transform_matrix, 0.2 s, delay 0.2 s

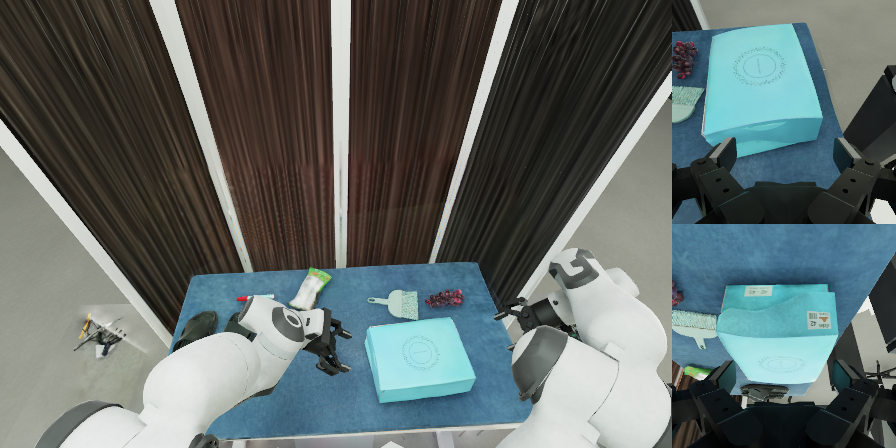R 427 -469 206, -8 70 -71, -99 -12 -1, 85. L 360 -21 207, -2 -74 -67, -100 3 0, 85. Camera -42 -16 1154, 69 3 -73, 3 -100 -2
right matrix: 0.088 -0.993 -0.078 0.427 -0.704 -0.118 0.700 -0.469 -0.704 -0.007 -0.710 0.206; gripper: 0.085
left matrix: -0.020 -1.000 -0.021 0.360 -0.672 0.029 -0.740 -0.021 0.740 0.000 -0.672 0.207; gripper: 0.085

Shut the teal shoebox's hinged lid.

done
